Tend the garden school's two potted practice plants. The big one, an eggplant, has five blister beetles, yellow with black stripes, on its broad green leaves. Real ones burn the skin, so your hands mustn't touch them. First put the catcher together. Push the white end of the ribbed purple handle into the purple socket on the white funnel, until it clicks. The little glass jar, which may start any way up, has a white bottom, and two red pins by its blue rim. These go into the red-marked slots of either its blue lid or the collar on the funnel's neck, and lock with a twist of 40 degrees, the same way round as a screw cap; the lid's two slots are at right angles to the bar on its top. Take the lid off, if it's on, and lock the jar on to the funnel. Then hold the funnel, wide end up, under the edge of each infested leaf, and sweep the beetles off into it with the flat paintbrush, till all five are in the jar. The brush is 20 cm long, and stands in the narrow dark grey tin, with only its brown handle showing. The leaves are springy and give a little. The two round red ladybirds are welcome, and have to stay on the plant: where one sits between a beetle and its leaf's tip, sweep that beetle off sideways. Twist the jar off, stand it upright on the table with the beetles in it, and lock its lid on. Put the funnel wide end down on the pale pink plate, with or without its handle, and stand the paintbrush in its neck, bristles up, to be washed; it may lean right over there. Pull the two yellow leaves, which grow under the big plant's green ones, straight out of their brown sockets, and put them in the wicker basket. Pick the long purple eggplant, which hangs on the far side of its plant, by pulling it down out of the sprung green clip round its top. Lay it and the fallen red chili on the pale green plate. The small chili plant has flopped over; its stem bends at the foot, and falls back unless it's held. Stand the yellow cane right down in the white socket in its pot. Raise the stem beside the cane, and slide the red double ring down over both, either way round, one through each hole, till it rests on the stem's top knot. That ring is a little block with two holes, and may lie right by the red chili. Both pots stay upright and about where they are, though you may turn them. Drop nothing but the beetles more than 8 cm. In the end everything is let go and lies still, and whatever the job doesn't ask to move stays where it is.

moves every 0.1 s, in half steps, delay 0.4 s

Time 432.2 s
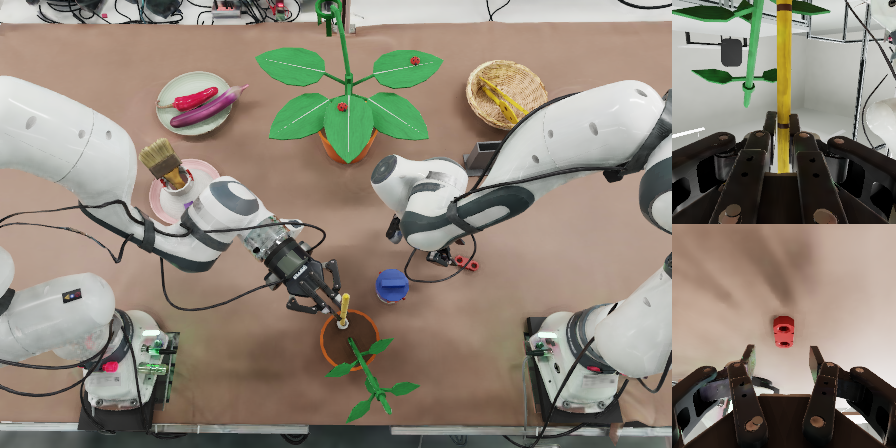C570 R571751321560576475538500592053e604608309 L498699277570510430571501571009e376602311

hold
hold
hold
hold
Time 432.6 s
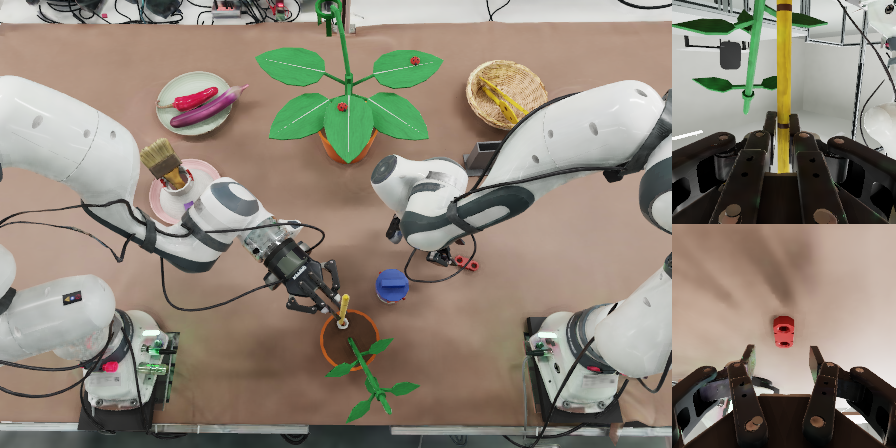C570 R571751321560576475538500592053e604608309 L497701277571511430570501571009e376602312

hold
hold
hold
hold
hold
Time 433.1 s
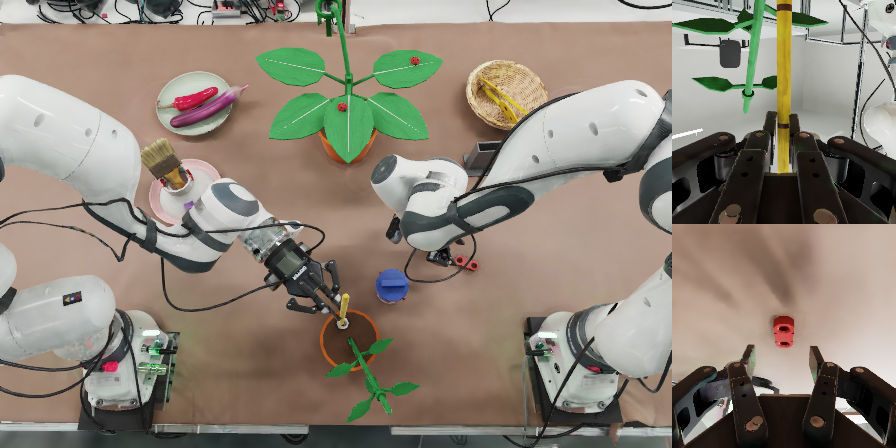C570 R571751321560576475538500592053e604608309 L498701277571510430570501571009e376603313

hold
hold
hold
hold
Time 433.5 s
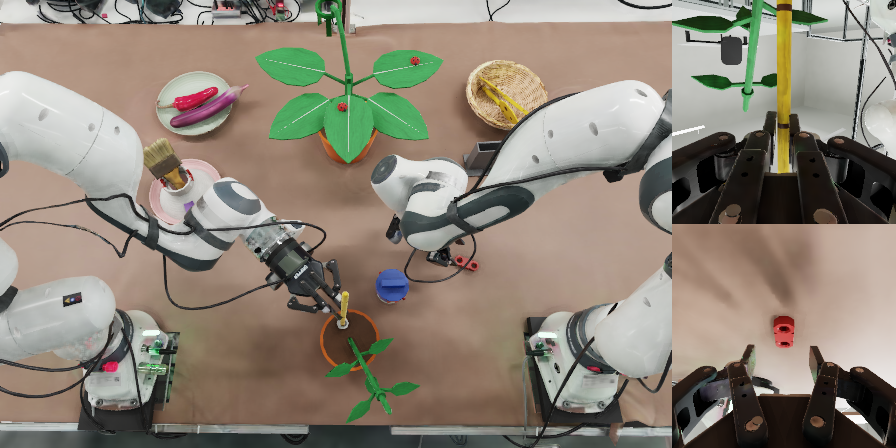C570 R571751321560576475538500592053e604608309 L498701277570509429571501571009e376604315

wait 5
L498504500
L498506500
L498510500
L498516500
L498520500
L500522502
L500518502
L502516502
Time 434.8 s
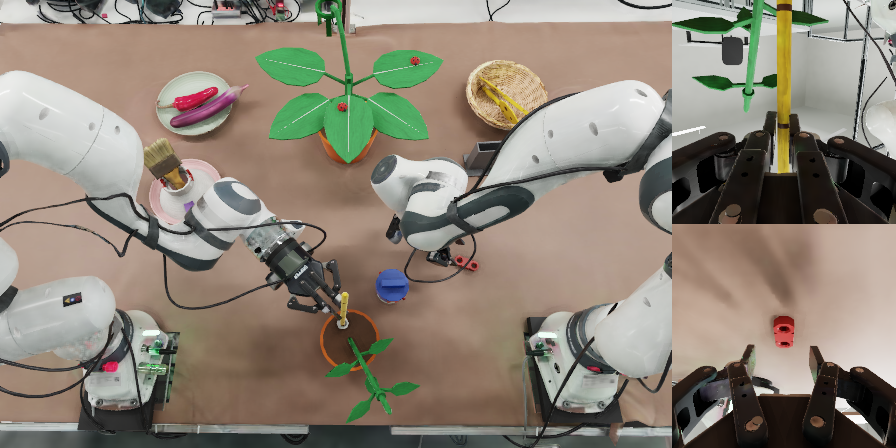C570 R571751321560576475538500592053e604608309 L498702277570509429571501570009e376605316

L504518502
L502520502
L502524502
L500524502
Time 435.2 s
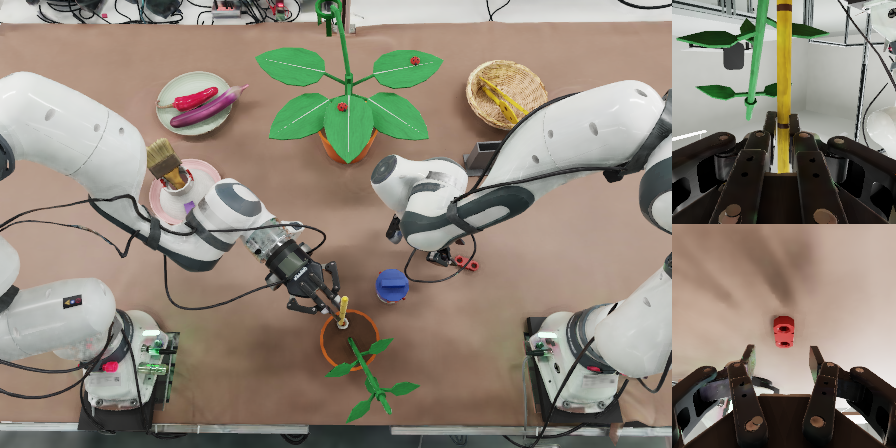C570 R571751321560576475538500592053e604608309 L497704277570511429571500570009e377605316

L500522502
L500524500
L500526500
L500522498
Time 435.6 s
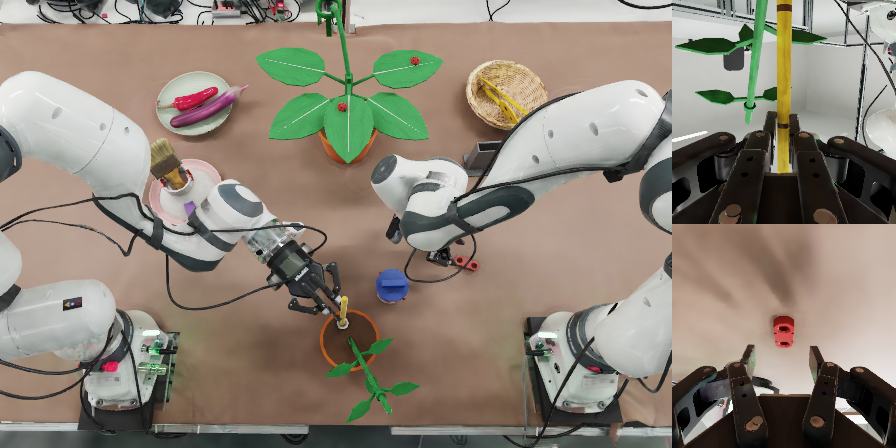C570 R571751321560576475538500592053e604608309 L498706277570511429571500570009e378606318

L500522498
L500522498
L500522498
L500524498
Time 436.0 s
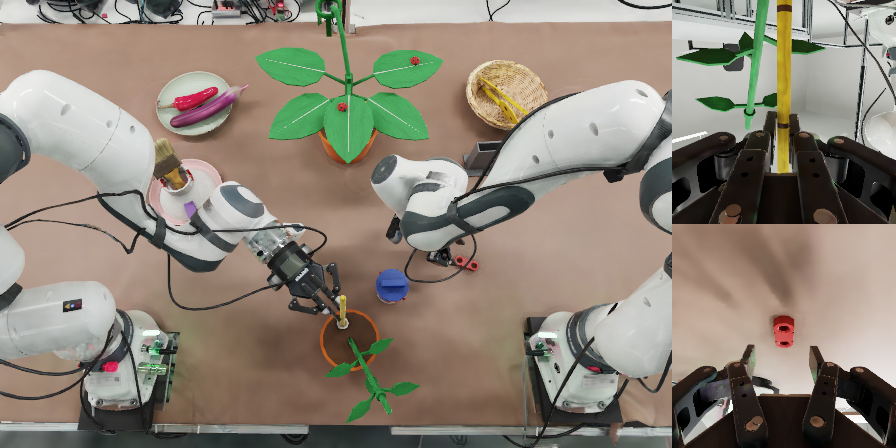C570 R571751321560576475538500592053e604608308 L498709278570511429571500570009e378608320

L500524498
L502522498
L502524498
L502524496
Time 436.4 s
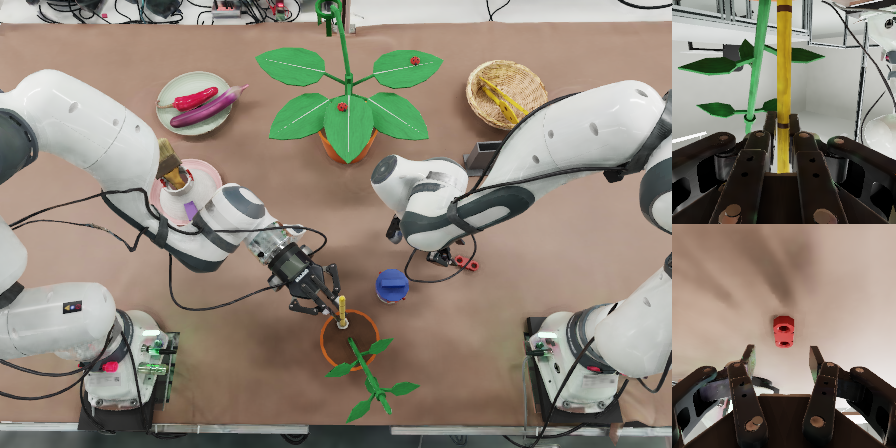C570 R571751321560576475538500592053e604608308 L498711278570511429571500570009e379610323

L502522496
L502522496
L500524496
L500522496
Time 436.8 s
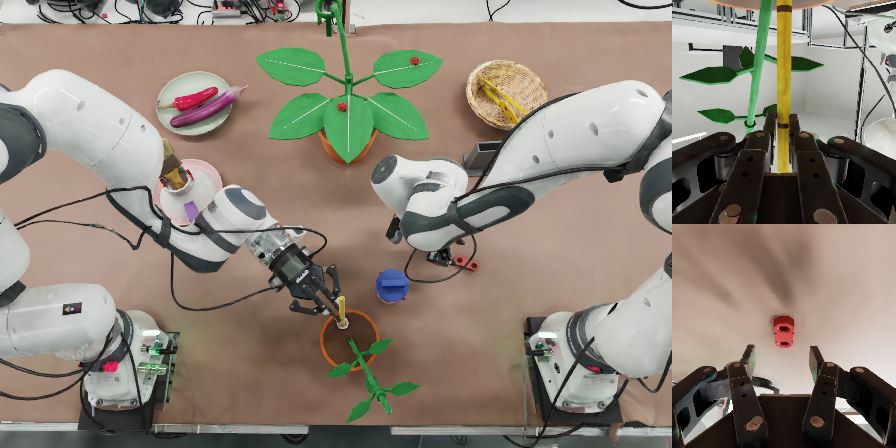C570 R571751321560576475538500592053e604608308 L497714278570511429571500570009e380612325

L500524496
L500524496
L500524496
L500526496
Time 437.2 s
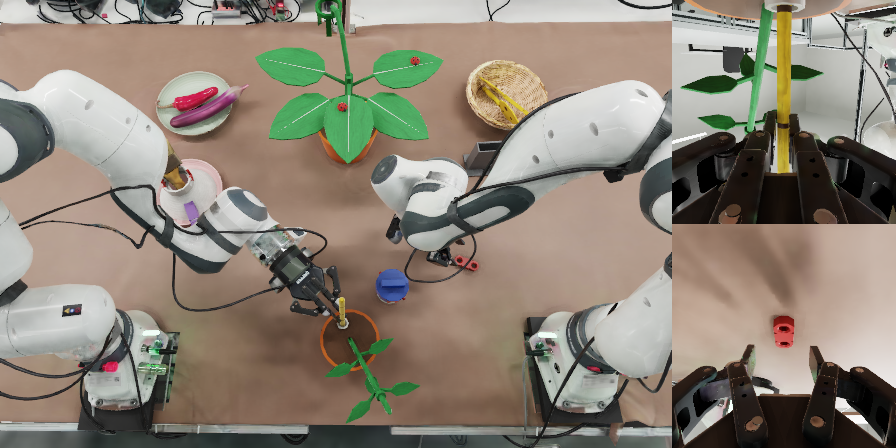C570 R571751321560576475538500592053e604608308 L498716278570511429571500570009e380614327

L500526496
L500526496
L500526496
L500528496
